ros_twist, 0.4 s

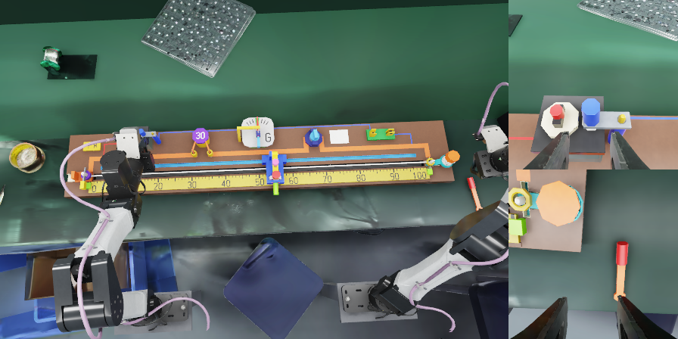R 318 -591 143, 6 -4 -100, 10 -99 4, 32. L 443 327 136, 88 -1 -48, -1 -100 0, 25. Camera 81 24 1084, 27 -1 -96, -5 -100 0

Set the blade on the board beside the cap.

right_twist: {linear: {x: -0.018, y: -0.060, z: -0.081}, angular: {x: 0.02, y: 0.00, z: 0.02}}
right_gripper: {position: 0.032}
left_twist: {linear: {x: 0.000, y: 0.000, z: 0.000}, angular: {x: 0.00, y: 0.00, z: 0.00}}
left_gripper: {position: 0.025}
